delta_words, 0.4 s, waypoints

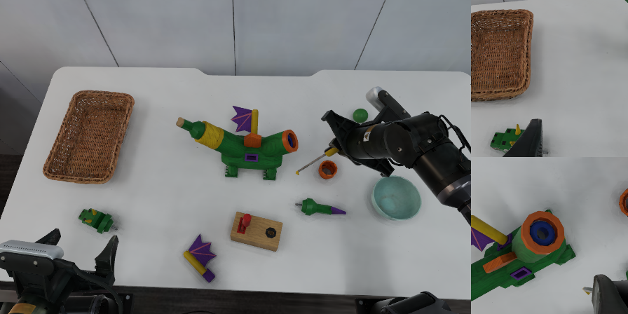R 201 597 319, -19 89 42, 74 41 -54, 18. L -281 566 120, 10 51 86, 99 1 -12, 99. Camera 855, -2 90 44, 100 3 0

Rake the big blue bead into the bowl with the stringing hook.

R right 65 down 5 away 72 tipnear 8 cw 20 tipleft 18 close 18
